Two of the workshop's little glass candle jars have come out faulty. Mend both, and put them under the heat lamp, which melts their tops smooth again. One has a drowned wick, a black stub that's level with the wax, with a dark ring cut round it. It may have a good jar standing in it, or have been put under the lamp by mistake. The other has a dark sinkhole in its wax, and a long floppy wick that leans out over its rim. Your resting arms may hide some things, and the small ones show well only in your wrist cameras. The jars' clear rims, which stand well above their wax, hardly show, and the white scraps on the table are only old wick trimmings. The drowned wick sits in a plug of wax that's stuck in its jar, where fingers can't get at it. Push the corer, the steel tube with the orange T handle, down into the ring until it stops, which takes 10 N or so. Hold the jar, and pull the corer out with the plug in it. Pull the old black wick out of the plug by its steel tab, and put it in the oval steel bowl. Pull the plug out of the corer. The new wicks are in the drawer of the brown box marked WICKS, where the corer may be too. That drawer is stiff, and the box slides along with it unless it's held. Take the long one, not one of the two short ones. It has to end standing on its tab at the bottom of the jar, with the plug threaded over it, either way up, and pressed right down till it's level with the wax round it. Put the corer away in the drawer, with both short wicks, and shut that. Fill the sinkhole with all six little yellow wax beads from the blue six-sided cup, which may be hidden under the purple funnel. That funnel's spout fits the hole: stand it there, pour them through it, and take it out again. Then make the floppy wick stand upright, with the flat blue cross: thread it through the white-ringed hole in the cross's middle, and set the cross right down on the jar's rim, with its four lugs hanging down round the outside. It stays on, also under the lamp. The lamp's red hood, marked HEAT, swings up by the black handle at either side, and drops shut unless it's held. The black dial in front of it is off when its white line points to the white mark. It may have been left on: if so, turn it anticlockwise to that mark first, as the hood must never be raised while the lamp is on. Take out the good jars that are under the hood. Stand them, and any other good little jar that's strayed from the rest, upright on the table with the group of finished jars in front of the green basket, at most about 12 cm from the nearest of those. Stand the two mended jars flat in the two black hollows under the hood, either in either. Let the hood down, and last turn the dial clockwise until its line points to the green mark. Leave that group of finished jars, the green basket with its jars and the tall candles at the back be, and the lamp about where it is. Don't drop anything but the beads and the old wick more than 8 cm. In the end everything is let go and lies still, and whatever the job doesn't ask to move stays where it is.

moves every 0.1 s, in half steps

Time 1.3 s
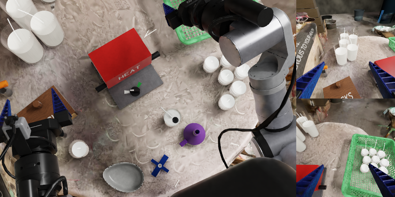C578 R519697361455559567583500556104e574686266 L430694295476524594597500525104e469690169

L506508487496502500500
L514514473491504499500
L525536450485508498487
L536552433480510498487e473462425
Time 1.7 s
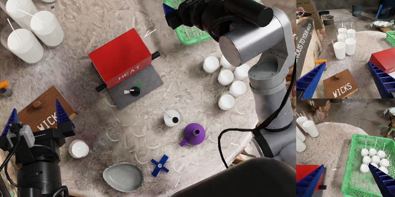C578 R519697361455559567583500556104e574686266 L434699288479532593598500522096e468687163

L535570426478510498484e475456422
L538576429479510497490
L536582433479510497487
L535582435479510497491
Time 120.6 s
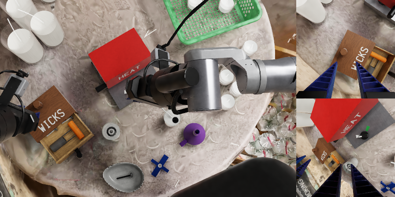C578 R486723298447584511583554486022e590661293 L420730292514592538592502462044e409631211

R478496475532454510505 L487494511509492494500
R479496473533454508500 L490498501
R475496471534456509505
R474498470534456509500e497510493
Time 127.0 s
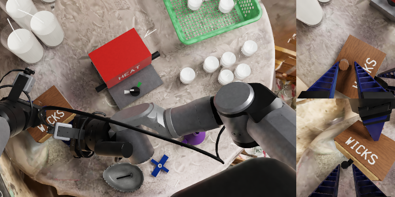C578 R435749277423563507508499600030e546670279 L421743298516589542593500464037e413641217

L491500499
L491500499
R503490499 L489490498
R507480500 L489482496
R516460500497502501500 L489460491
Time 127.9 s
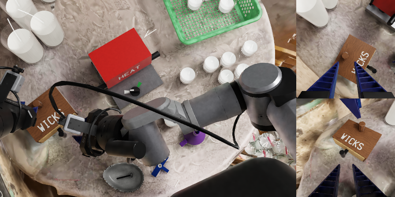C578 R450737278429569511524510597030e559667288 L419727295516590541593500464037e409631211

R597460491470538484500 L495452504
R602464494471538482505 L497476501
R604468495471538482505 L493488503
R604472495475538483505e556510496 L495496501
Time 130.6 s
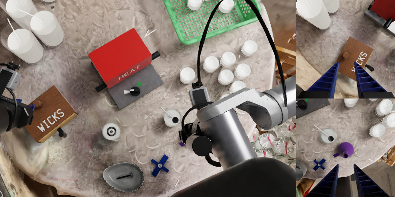C578 R533727277496599517598500522036e593660292 L419723296516590542594500465037e408628210

hold
R500510500
R499518502
R499538502e504492505
R499554502e503494502
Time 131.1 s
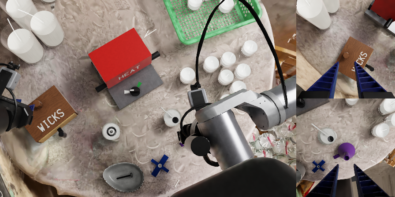C578 R533732277496599517598500522036e594660292 L419723296516590542594500465037e408628210

R503556507502500501496
R501552505
R503538502
R502524501
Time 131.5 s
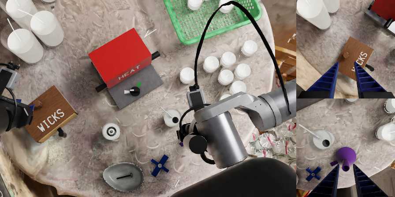C578 R533741278496598518598501521033e595662291 L419723296516590542594500465037e408628210

R500510500498500499493
R501504498498500499493e494494506
R498502499500500500486
R500500500500500500486
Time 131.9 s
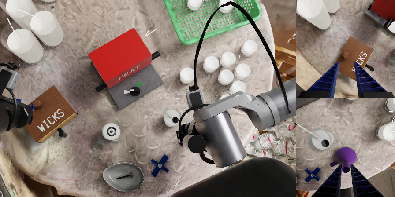C578 R533742278496598517598500521020e594661291 L419723296516590542594500465037e408628210

R500500500500500500487
R500500500500500500490
R500500500500500500494
R498500499500500500494
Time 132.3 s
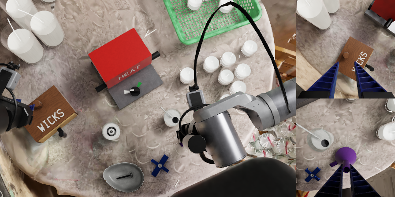C578 R533742278496598517598500521016e594661291 L419723296516590542594500465037e408628210

R498500499500500500494
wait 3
R500492500 L513494494505508499500
R500482500 L525488489510516499500
R499462502501498503490 L552484473519530500500
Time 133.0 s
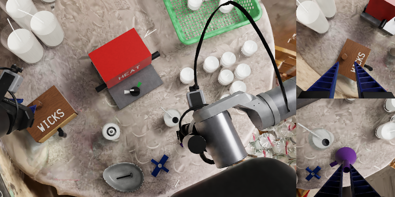C578 R533739278496599517598500521016e595660292 L423720295519587546590503456037e407627206

R499450502 L574476463528542500500
R503452495499486513490 L582474456529548499500
R507460488497474524490 L584472457529548499500
R519470481498466531490 L580472460529546499495
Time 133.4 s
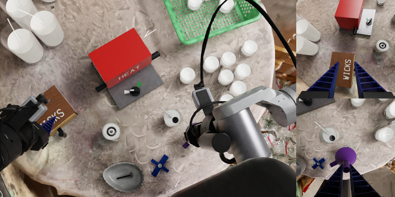C578 R534730277482597514593512534016e605651292 L439714287537575555569517430037e406625194

R519474476498460538490 L581472458529546499495
R521476473501460538490 L579472459529544499495
R517478475503460537490 L580472457529544499500
R512478477508460537490 L579470459530546497500
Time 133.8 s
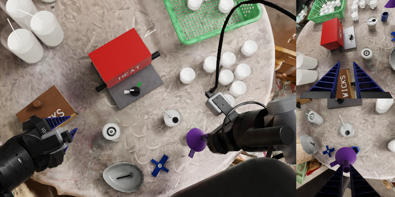C578 R536725273451587506571536561016e626633283 L456707279556562554541536416032e406627186

R510480480512460535490 L579470459530546497500
R504482481514460534490 L580470460529546499495
R503482488517462534490 L581470458529546499495
R498482487521462531490 L579468461530546497500
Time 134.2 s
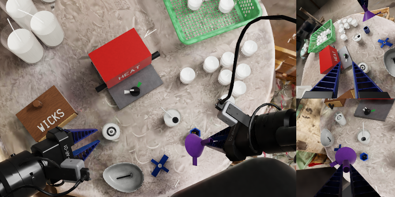C578 R535720269429571497537541583016e632622276 L472700271574551544511555417028e407633182

R495482490525462532490 L579468461530546497500
R488482488527464533490 L579468461532546498500
R489484491528464531490 L580468460531548500500
R484482492531466530490 L572480469523538500500
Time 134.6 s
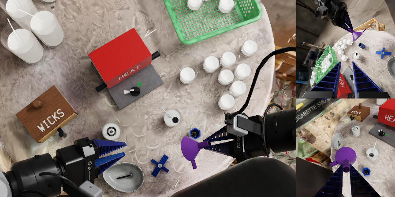C578 R532715267416553488503526596016e633623274 L488694263586543527485572432028e408640183

R483482494534466530490 L566488484517528499500
R479482492534466530490 L546500493508514498500
R480482495535468531490 L528504500
R480482495536468529490 L513506501
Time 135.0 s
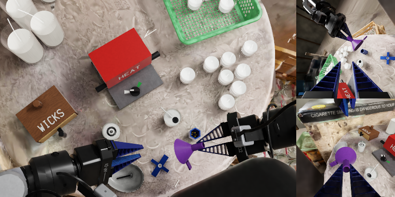C578 R528711265410538478475498597016e633629274 L496694262588541522480576438028e408644187

R480484498536470529490 L507502500
R478482498538470530490 L503500499
R480484498538470530490
R480484498540470531490
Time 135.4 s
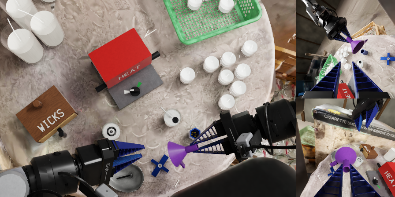C578 R524707264409525466459465584016e631637275 L497694262588541522480576438028e408644187

R481484500540472531490
R483484501540472531490
R483486501540472531490
R484488504540472531490
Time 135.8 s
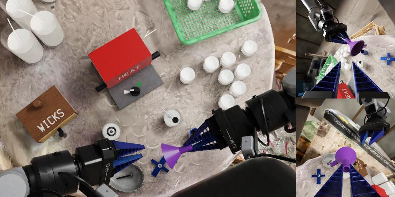C578 R520704264413517453455433559016e628644277 L497694262589541521480576438028e408644187

R484490504541474532490
R481490508540474534490
R482490506539472533490
R482492510539474533490
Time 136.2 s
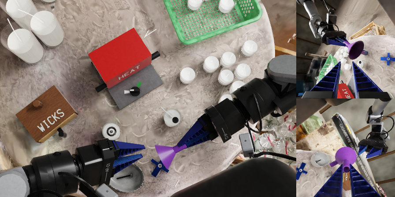C578 R516702264421512440466410527016e621652280 L497694262589541521480576438028e409644187

R484494511538474534490
R487496511527480525490
R489498510518488516490
R496500502509494508490
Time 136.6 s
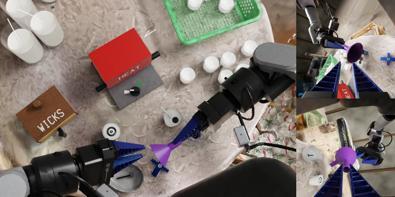C578 R514701266427511433479403508016e615656283 L497694262589541521480576438028e409644187

hold
hold
hold
L504502500
L509504501
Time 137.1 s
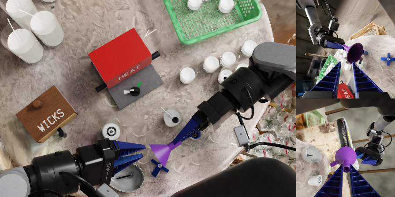C578 R514701266427510432480402507016e614657283 L498694262589541521480576438028e409645188

L517508503504502500500
L525512506506502501500
L529512506503502502495
L529512506503502502495
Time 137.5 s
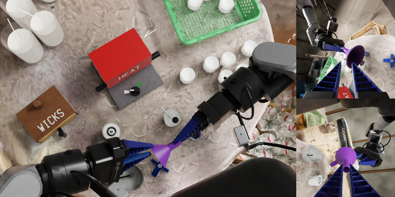C578 R514701266427510432480402507016e614657283 L502697263588541522479577440026e409648190

L521508503
L512506500
L504502500503500499494
L502500501503500499494
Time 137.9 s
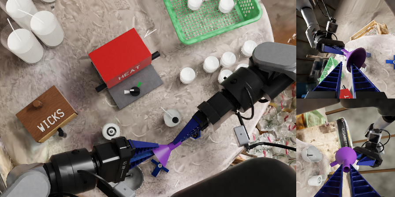C578 R514701266427510432480402507016e614657283 L505698264588541522478578442020e410649192

L500502500500500500489
L500500500500500500490
L499500502500500500492
L497502501500500500494
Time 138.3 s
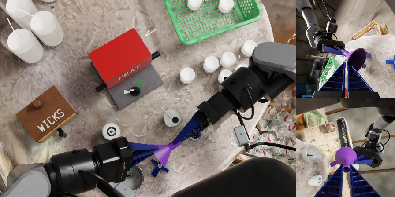C578 R514701266427510432480402507016e614657283 L505698263589541522478578442005e410650192

L498500499500500500495
hold
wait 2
L499500502500498500504
hold
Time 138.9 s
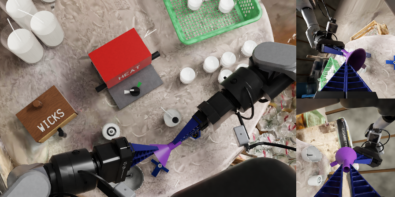C578 R514701266427510432480402506016e614657283 L505698263589541522478578442003e410650191

hold
hold
hold
R500500500500500500519
R500500500500500500519
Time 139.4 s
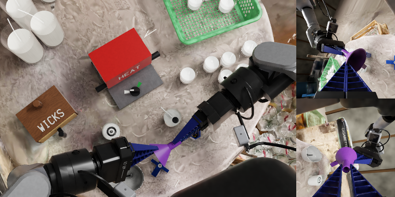C578 R514701266427510432480402506026e614657283 L505698264588541522479578442003e410650191

R500500500500500500514
hold
hold
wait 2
R509498508 L495502501495494497500
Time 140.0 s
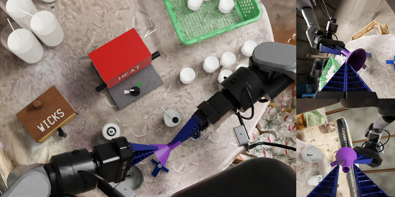C578 R514701266427510432480402506034e615657283 L505698264588541523479578441002e410649191

R517498515 L492502502490488494500
R529498529498502499500 L485502505479476488500
R537498539497504498500 L481502508471466482500
R525514529483516494500 L481506508466462479500
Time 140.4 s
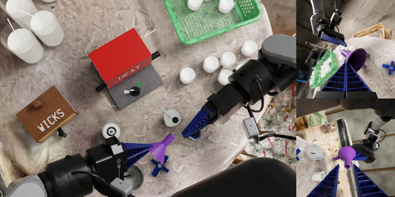C578 R520701271426509434479403510034e616656282 L501698265587537534500568426002e410648186

R507528511467526492500 L484506507466462479500
R502540497460530490505 L488506504466464479500
R501542498458532489505 L492508505466464479500
R504544498456534488505 L497510505467464478500
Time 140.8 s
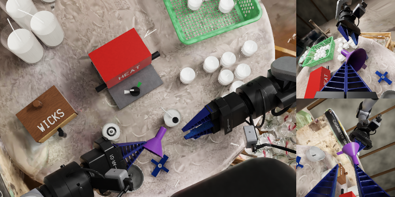C578 R520708272413498451479411541038e619661275 L498700268580534549532545416002e410646182

R505544499456534488500 L500510504467464478500
R509544501455534489505 L502510504465464477500
R510544503457534490500 L506506506467464478500
R514546504457534490500 L508508507467464478500
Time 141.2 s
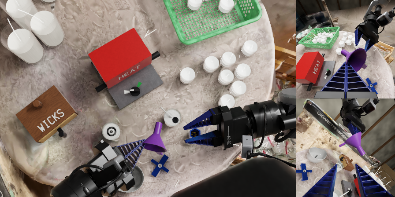C578 R521717273403492476488431571043e622666265 L498702269570535562561515422002e409644184

R517546503457536490500 L509508505467466478500
R521548503458536489505 L511508504467468478500
R523546505457536490505 L513508506467468478500
R527544505457536490500 L515508507465468477500
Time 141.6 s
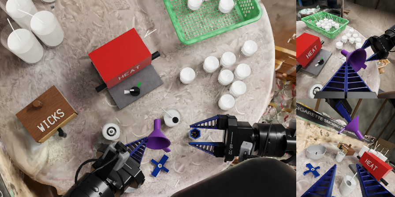C578 R526727274400497504505457590047e625668253 L499704271559542569579485441002e408643191

R531546502459536491500 L515508507465466477500e509530520
R536548503459538491500 L515508509467466478500e513538517
R538548499459538491500 L518510509466468475500
R542548497461538491500 L519512511465468477500
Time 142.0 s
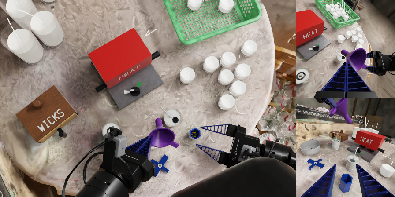C578 R532736275404507528526481595047e628668243 L501707272550550571586461467002e410649195

R542546497461538491500 L517510515467468478500
R533534496471528494500 L521510515467468478500
R521520496483518497500 L520516517465466477500
R511510502492508498500 L524518519465468477500e533548534
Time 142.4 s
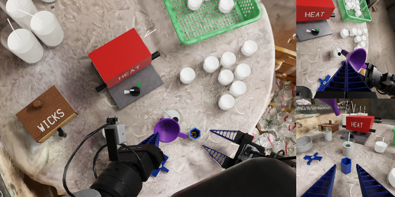C578 R539743274412519544545499589047e629667234 L505711275542561567581442502002e415657203

R503502499 L521522520466468479500e536546533
L523526521464466478500
L525528520464468478500
L527528525466468479500
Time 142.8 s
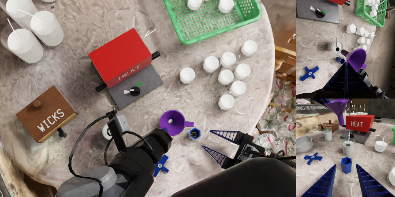C578 R539744274413520544545499589047e629666234 L511717278537573557563435542002e423666211

L528530526463466480500
L523536521472474485500
L516538516483482490500e536532503
L508534507490492494500e521526492
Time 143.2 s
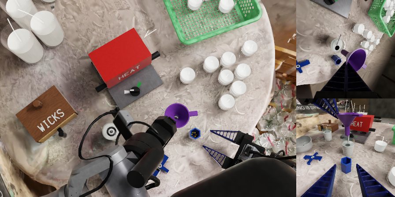C578 R539744274413520545545499589047e630666234 L514724282535579550548439562002e431672216

L504526500
L499514502
L503504499
hold
